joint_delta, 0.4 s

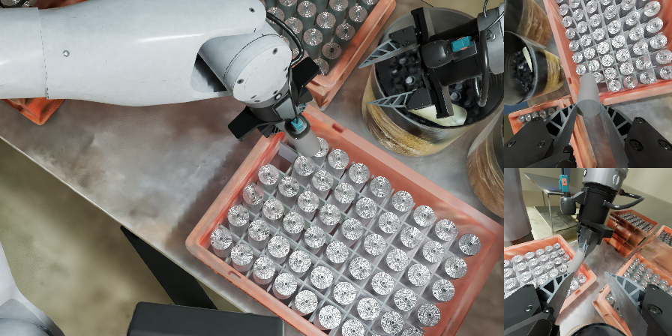R joints 35 -39 -55 -80 75 -30 72, 418 -156 304, -12 80 -59, 92 31 24, 48. L joints -25 -67 25 -101 -35 19 -53, 385 -48 231, 9 -28 -96, -68 69 -26, 32. Camera 69 -32 999, 29 3 -96, 11 -99 0

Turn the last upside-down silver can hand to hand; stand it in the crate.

R500500500500500500500499 L571620461475445468560488
